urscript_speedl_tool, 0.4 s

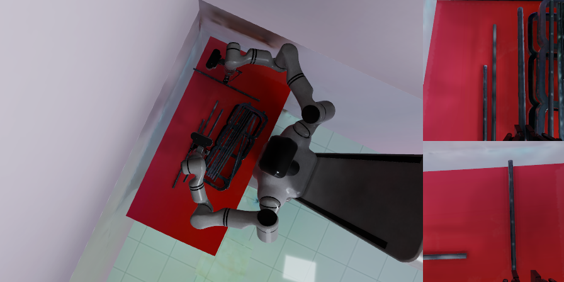R 88 1214 387, 1 100 0, 45 0 89, 24. L -47 1178 19, 9 96 25, 91 2 -42, 10. Camera 1326, 0 100 4, 100 0 0

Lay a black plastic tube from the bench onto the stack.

speedl(in_tool([0.000, 0.000, 0.000, 0.00, 0.00, 0.00]), a=5) # right
rq_move(156) # right
speedl(in_tool([-0.050, -0.014, 0.169, -0.01, 0.00, 0.00]), a=5) # left
rq_move(255) # left
